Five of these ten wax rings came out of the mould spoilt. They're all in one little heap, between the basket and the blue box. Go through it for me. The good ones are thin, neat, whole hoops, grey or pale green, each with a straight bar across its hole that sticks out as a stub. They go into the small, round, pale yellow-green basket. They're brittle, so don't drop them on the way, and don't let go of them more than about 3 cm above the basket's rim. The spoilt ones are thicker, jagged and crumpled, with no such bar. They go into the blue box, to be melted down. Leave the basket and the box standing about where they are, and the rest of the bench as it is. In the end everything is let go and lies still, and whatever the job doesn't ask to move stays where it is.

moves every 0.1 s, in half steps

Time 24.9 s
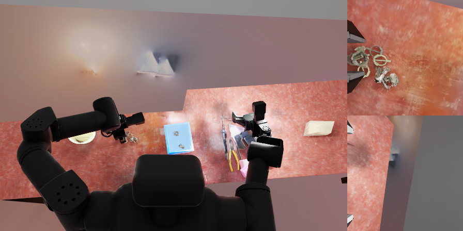C569 R585781368482557581597498523106e570749243 L442813341500600499535499406046e395705305

hold
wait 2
L500500500500500500492
L500500500500500500492
L500500500500500500484
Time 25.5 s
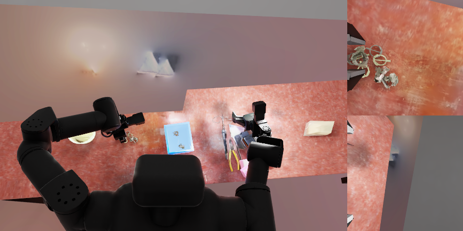C569 R585781368482557581597498523106e570749243 L442813341500600499535499406038e395705305

L500500500500500500484
L500500500500500500484
L500500500500500500484
L500500500500500500485
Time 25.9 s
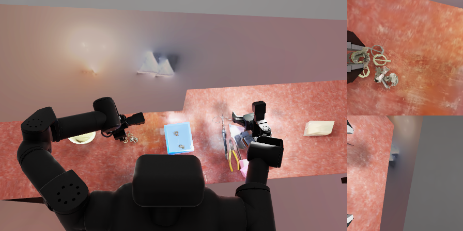C569 R585781368482557581597498523106e570749243 L442813341500600499535499406021e395705305

L500500500500500500487
L500500500500500500492
L500500500500500500492
L500486500500500500492
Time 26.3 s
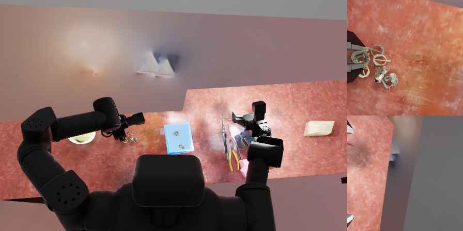C569 R585781368482557581597498523106e570749243 L442813341500600499535499406021e395704305

L500474500
L500454503501498499490
L499440501
L504450490505486494490
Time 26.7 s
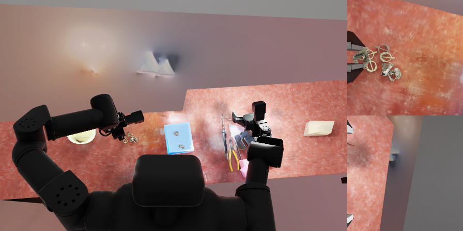C569 R585781368482557581597498523106e570749243 L442804340501600500537499407021e392702303

L510466477508474491490
L513484455507466490490
L519490450508460485490
L516494450506462487490
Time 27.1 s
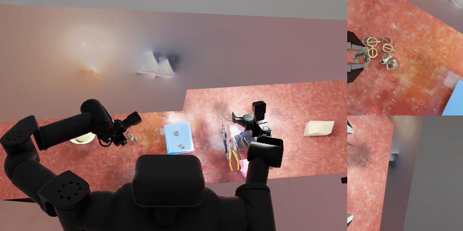C569 R585781368482557581597498523106e570749243 L446800332508599508560501420021e385704295

L511496456505468488490
L511496467504476490490
L504498474503482494490
L502498486501492499490
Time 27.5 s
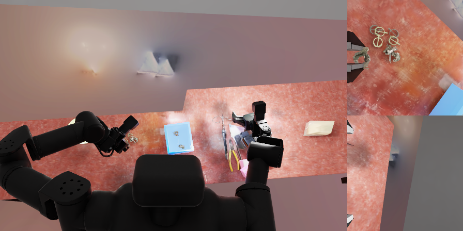C569 R585781368482557581597498523106e570749243 L448800326512599512572500430020e381704288

L498500493
hold
hold
L516492503499494499490
L534484507497488497490
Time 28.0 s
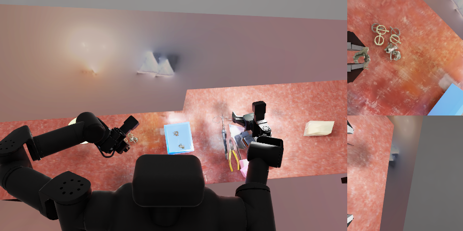C569 R585781368482557581597498523106e570749243 L450799325512599511574499433020e382705289

L566474514497480494490
L586466518498472493490
L603460520497466492490
L610460519494462492490
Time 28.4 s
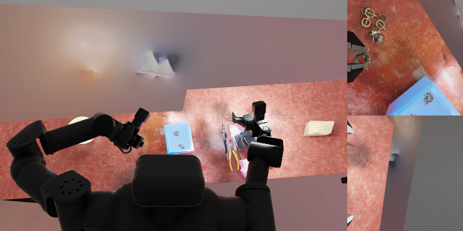C569 R585781368482557581597498523106e570749243 L468792329513598511587494452020e390711295

L617466520494460489490
L620474520494458489490e570560521
L621486518491456489490e580568513
L625496516491452486490
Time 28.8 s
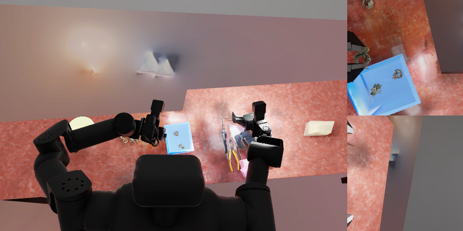C569 R585781368482557581597498523106e570749243 L489787333516598512597487479020e403721299

L611504514491454489490
L601508511492460490490
L573532509495472493490
L550554505497482494490
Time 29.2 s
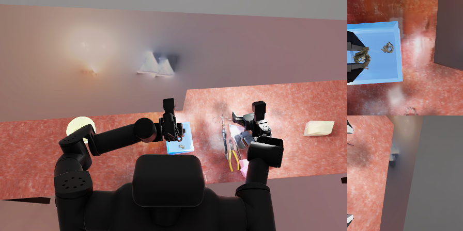C569 R585781368482557581597498523106e570749243 L510789336519597512598479508020e419731300

L520574502496490499490e527512497
L507580495e517508499
L497564500
L499546499
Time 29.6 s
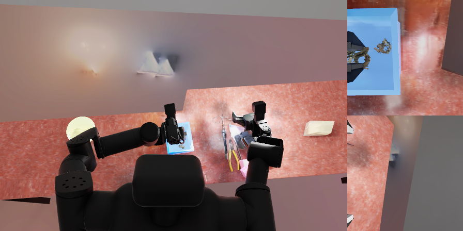C569 R585781368482557581597498523106e570749243 L512805337519597512597479512020e424734299

L501524499500500500525
L499508499500500500525
L503500500501500499519
L503500500500500500505
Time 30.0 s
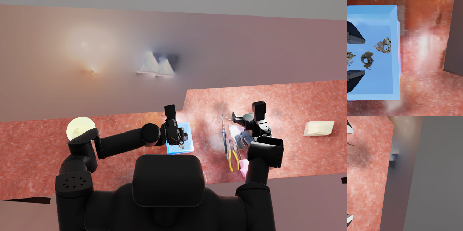C569 R585781368482557581597498523106e570749243 L512807336519597512597479513043e424734298

hold
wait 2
L499478501
L499458501
L493430505501496499500
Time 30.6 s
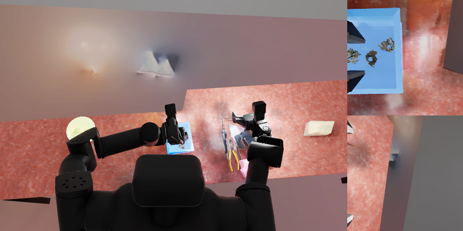C569 R585781368482557581597498523106e570749243 L512801336519598511597480513044e423733299

L487414505500492500500
L462434506497478500500
L438458509496466502500
L409486502490454505500
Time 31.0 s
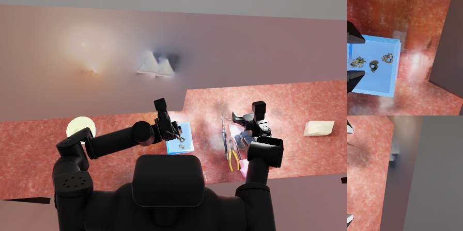C569 R585781368482557581597498523106e570749243 L502790337515598512593482532044e415732296

L401496499489446503500e440492468
L394506498489444503500e440488468
L392506500489446506500
L395516500489444506500
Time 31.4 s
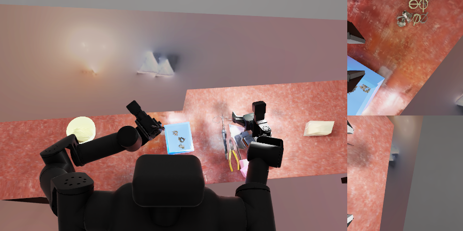C569 R585781368482557581597498523106e570749243 L480790337507599509573489568044e404731289

L397524501490442505500
L398532499487444505500
L399534498487446505500e468484482
L416548500490456505500e475486491
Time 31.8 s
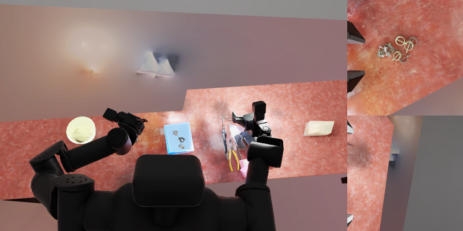C569 R585781368482557581597498523106e570749243 L460797337502600502541497591044e398730283

L434558502495466506500
L465554500497480503500
L486548498497494500500
L499526499e503500506
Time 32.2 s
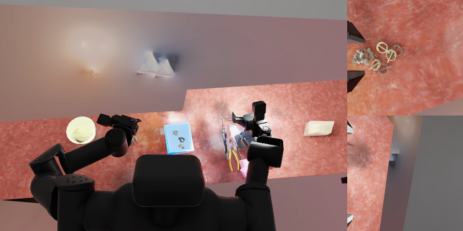C569 R585781368482557581597498523106e570749243 L454806338501600501530499595044e398730282

L499508499e499494507
hold
hold
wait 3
L497504500
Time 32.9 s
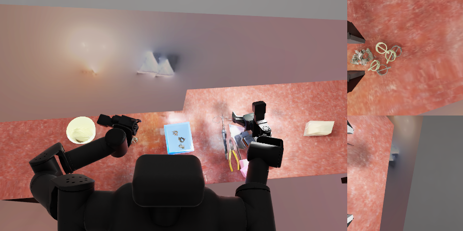C569 R585781368482557581597498523106e570749243 L454808338501600500530499595044e398730283

L497510500
L496514499
L497510497
L501510496e498492511
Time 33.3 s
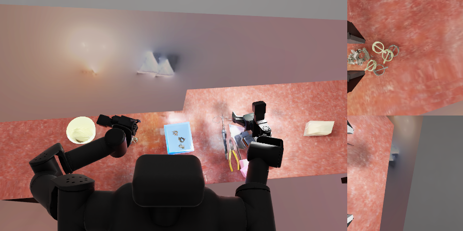C569 R585781368482557581597498523106e570749243 L453809338501600500530499595044e398730283

L503512497e498492514
L496510502
L497508500
L500510500
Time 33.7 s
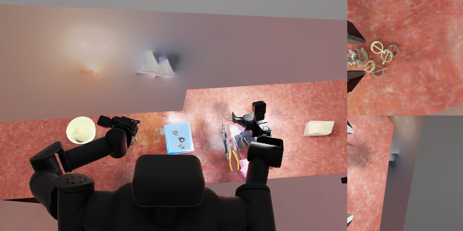C569 R585781368482557581597498523106e570749243 L453811338501600500530499595044e398729284

L501512499
L503512497
L503510497e502496510
L503506497e499494510
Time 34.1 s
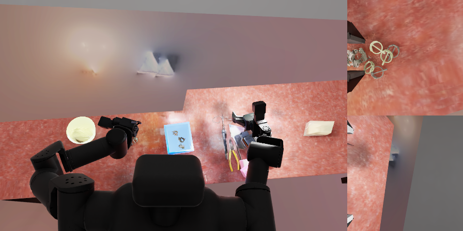C569 R585781368482557581597498523106e570749243 L453813337501600500530500595044e398729285

hold
hold
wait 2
L500500500500498500492
L500500500500500500492
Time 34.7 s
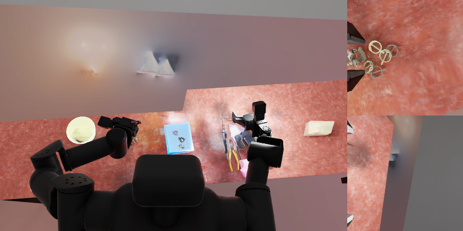C569 R585781368482557581597498523106e570749243 L453813338501600500530500596040e398728285

L501500499500500500484
L500500500500500500484
L500500500500500500484
L500500500500500500484
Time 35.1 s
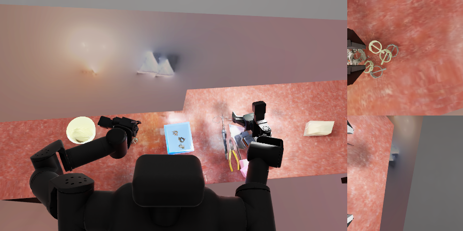C569 R585781368482557581597498523106e570749243 L453813338501600500530500596026e398728285

L500500500500500500484
L500500500500500500492
L500500500500500500492
L500486500500500500492
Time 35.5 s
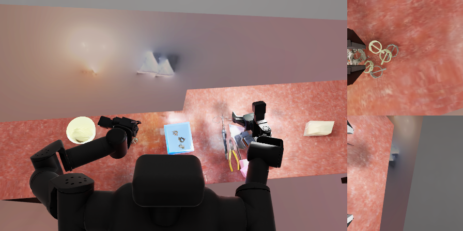C569 R585781368482557581597498523106e570749243 L453813337501600500530500596026e398728285

L500474500
L501454501501502501490
L504440501501504501490
L517452499504516504490
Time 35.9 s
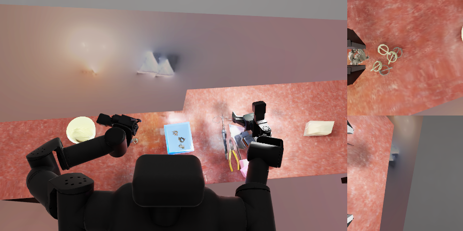C569 R585781368482557581597498523106e570749243 L454804337499600501533499594026e396726287

L524470497506524508490
L535486488506534511490e509484535
L543490488508540512490e515484540
L541490491508540512490
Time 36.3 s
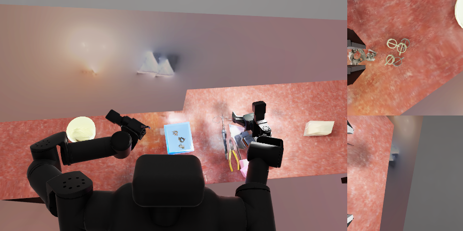C569 R585781368482557581597498523106e570749243 L459801336493600506552498586026e397723292

L536492490506534511490
L526496492505526510490
L521498495503518506490
L510498498501510501490e505486521
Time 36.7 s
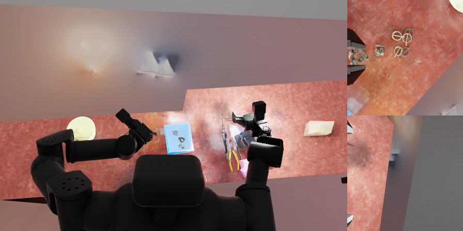C569 R585781368482557581597498523106e570749243 L465800334488599512568499573026e400723295

Le501486517
L500496503
hold
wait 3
L513488501500508497490
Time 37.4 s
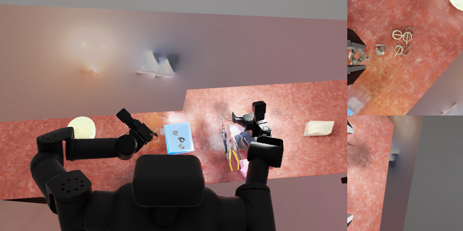C569 R585781368482557581597498523106e570749243 L466799334489599512570499572026e400721297

L526474504501518496490
L552454512504534490490
L571442513502544486490
L597448521503548484490e522468547
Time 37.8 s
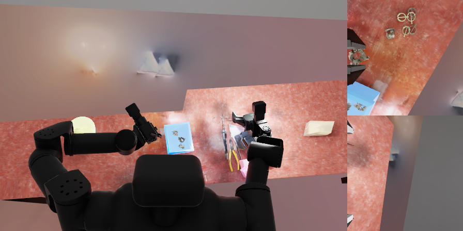C569 R585781368482557581597498523106e570749243 L478791335500599514585493551026e402717302

L620462525505550483490e547476556
L627480523503548484490
L623494522504542487490
L599516519504532490490
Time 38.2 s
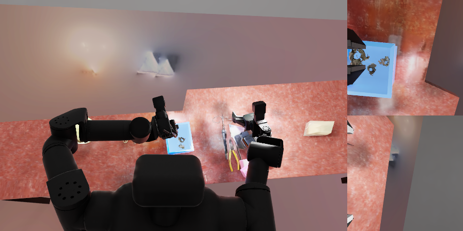C569 R585781368482557581597498523106e570749243 L504788339516598513596482521026e413715311

L576534515502524491490
L537564507500512497490
L516582503
L500576497
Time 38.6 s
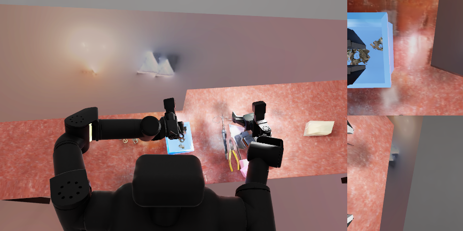C569 R585781368482557581597498523106e570749243 L511798341520597513597479513026e422718313

L498556496e513530482
L500528497500502500514e506522487
L503512497499500499514
L504500501499500499510
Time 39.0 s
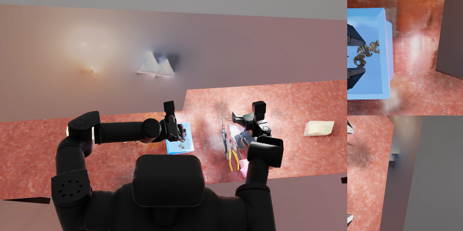C569 R585781368482557581597498523106e570749243 L511806340519597512597479513037e423722311

hold
hold
hold
hold
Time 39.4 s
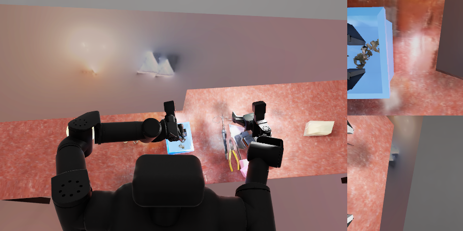C569 R585781368482557581597498523106e570749243 L511806340519597512597479513038e424722311

L500480500
L500460500
L492436503
L486420504501498501500
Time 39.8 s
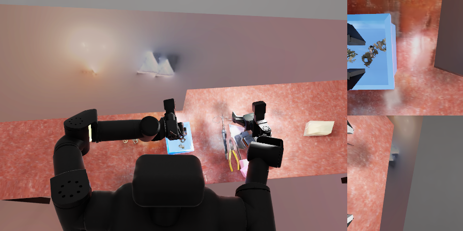C569 R585781368482557581597498523106e570749243 L510797339519598511597480513038e420719311

L456438504499492504500
L431460499496488504500e440488480
L395484497493482507500e422492464
L381496489492480509500
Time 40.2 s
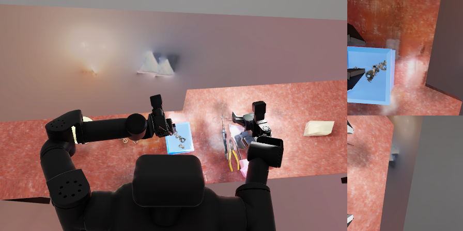C569 R585781368482557581597498523106e570749243 L494789339514599509596484523038e408716307

L371510488489478512500
L375516489489476512500
L379530490489476512500
L383542489489476512500
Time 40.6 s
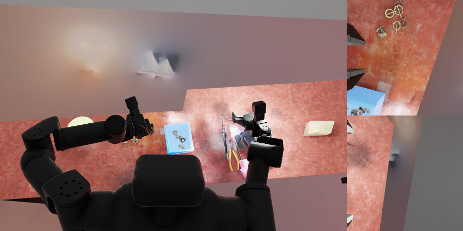C569 R585781368482557581597498523106e570749243 L469794337505600504592494539038e395712299

L410556492492482509500
L434566492493486507500
L466558490496494504500
L484548494
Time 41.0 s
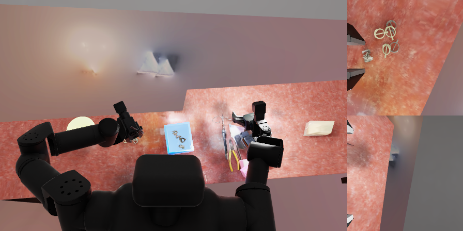C569 R585781368482557581597498523106e570749243 L458804337501600501589499546038e392713296

L497526497
L498510496
hold
hold
L499506499
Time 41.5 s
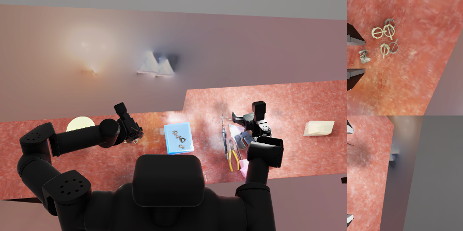C569 R585781368482557581597498523106e570749243 L458807336501600500589499546038e392714296

L499510499
L499512499
L500508497
L500510497
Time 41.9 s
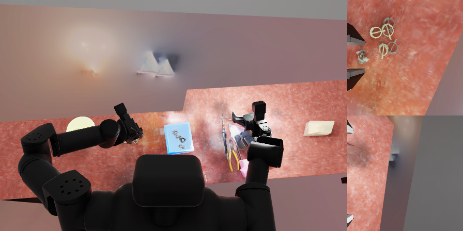C569 R585781368482557581597498523106e570749243 L458809336501600500589499546038e393715296

L501512499
L500514497
L499508499
L499508499
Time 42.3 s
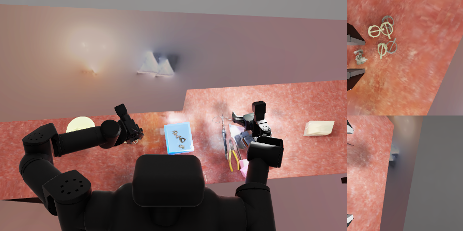C569 R585781368482557581597498523106e570749243 L458811336501600500589499546038e394715296

L500510500
L500514497
L500510497
L500508497
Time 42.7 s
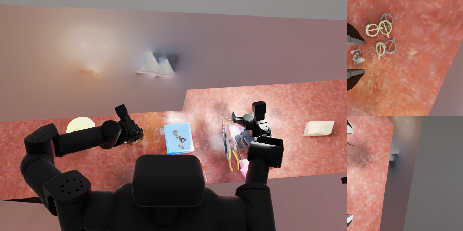C569 R585781368482557581597498523106e570749243 L458813336501600500589499546038e394716296

L501510499
L500514497
L500510497
L499504499
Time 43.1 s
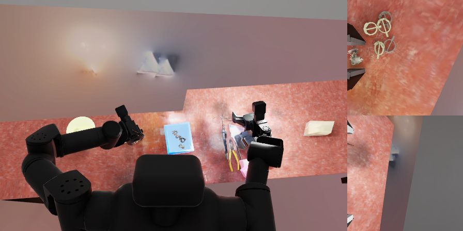C569 R585781368482557581597498523106e570749243 L458815336501600500589499546038e395717296

hold
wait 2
L499500499500498500492
L499500499500498500492
L501500499500500500484
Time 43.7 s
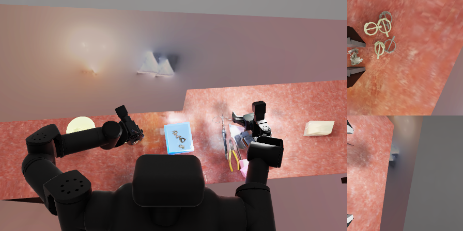C569 R585781368482557581597498523106e570749243 L458815336501600500588499547030e395717296

L500500500500500500484
L500500500500500500484
L500500500500500500487
L500500500500500500489
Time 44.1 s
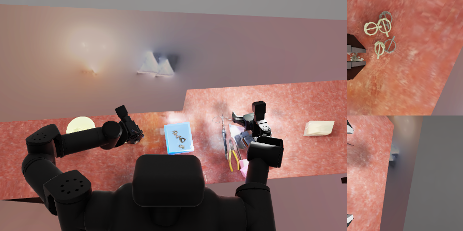C569 R585781368482557581597498523106e570749243 L458815336501600500588499547014e395717296

L500500500500500500490
L500500500500500500494
L500500500500500500494
L500486500500500500494
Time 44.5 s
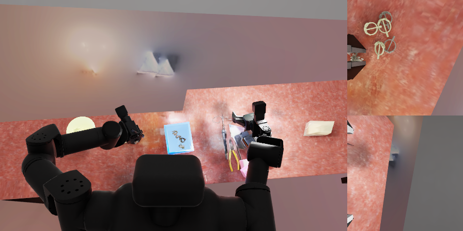C569 R585781368482557581597498523106e570749243 L458814336501600500589499546013e395716296

L500474500
L497452503
L499436501
L503440494513500506490
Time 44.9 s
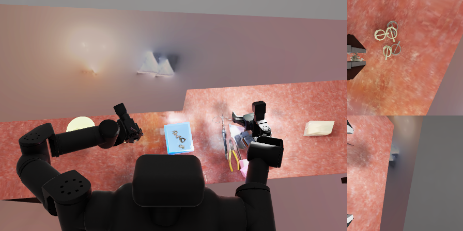C569 R585781368482557581597498523106e570749243 L458805336499600502588500547013e392714295

L503452484525500512490
L507476471519500509490
L503492473513500506490
L501498484506500503490
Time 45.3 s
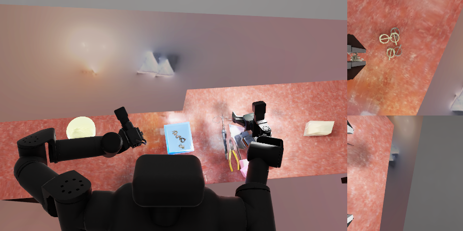C569 R585781368482557581597498523106e570749243 L459800332493599516588499547013e390714292

L501500490
hold
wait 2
L514492499500504500490
L531484501500508497490
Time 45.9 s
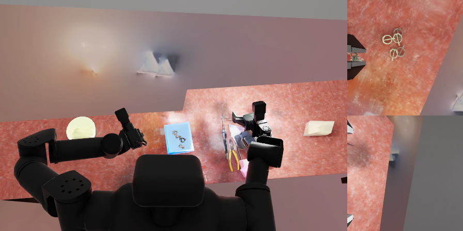C569 R585781368482557581597498523106e570749243 L460799331493599515589499545013e391714293

L564468504500514492490
L582456504499518489490
L605454506502522486490
L614460506502524486490
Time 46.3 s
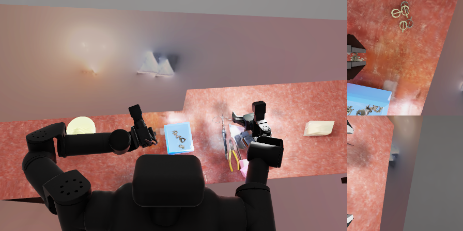C569 R585781368482557581597498523106e570749243 L478791331504599515594492533013e397716299

L621474504499524486490
L622488508501522487490
L616496506501520487490
L608502503499518489490
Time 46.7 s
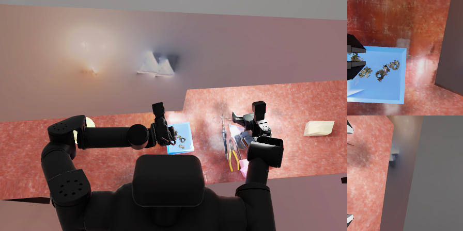C569 R585781368482557581597498523106e570749243 L502789332515598513597483518013e411720306

L580524505500514492490
L557544503500510494490
L524566500
L510576498
